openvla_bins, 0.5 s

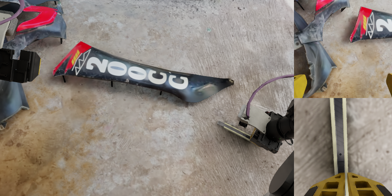R 308 109 899, -27 27 92, 47 -80 37, 3. L -296 -80 683, 8 -9 99, 98 17 -6, 93. Camera 856, 8 -42 -91

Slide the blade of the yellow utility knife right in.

131 112 100 131 128 129 116 128 128 128 128 128 128 252
